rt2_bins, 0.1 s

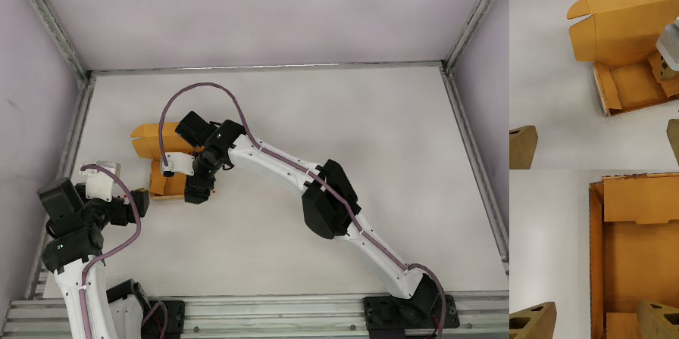R 299 201 67, -8 51 -86, 100 4 -7, 54. L 242 333 173, 79 -13 -59, -17 -99 0, 88. Camera -141 21 943, 49 2 -87, -1 -100 -3

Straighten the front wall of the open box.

0 128 129 126 127 128 128 106 128 128 128 128 128 128 10
